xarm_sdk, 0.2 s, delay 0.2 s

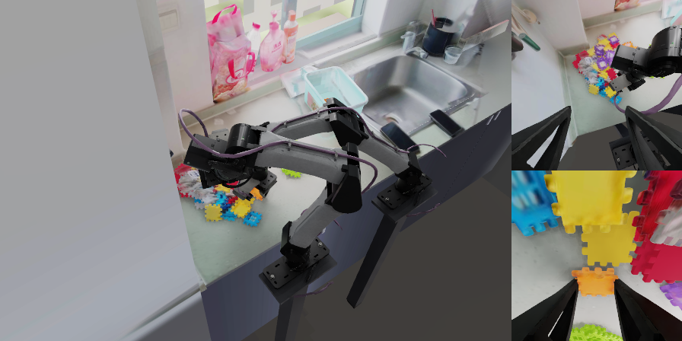R 288 157 13, 1 -1 -100, 97 26 0, 47. L 219 328 297, 58 -18 -79, -30 -95 0, 72. Camera -376 655 1093, 52 -38 -76, -58 -81 1
right.set_servo_cartesian([288.3, 156.6, 13.1, 179.8, 0.4, 104.9])
right.set_gripper_position(445)
left.set_servo_cartesian([218.9, 327.7, 297.0, -179.8, -37.5, -17.7])
left.set_gripper_position(682)

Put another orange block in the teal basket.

right.set_servo_cartesian([288.1, 156.3, 30.1, 179.8, 0.4, 104.9])
right.set_gripper_position(26)
left.set_servo_cartesian([218.7, 327.6, 296.9, -179.9, -37.5, -17.7])
left.set_gripper_position(680)
